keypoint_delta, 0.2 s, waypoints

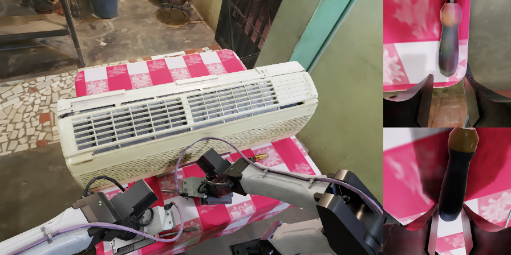R 179 757 267, -12 98 13, -9 -15 99, 32. L -96 698 114, 26 97 3, 29 -5 -96, 44. Camera 777, 9 81 58, 99 -11 0

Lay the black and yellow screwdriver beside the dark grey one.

R494452492466490526474500464 L487472498545481493539489514
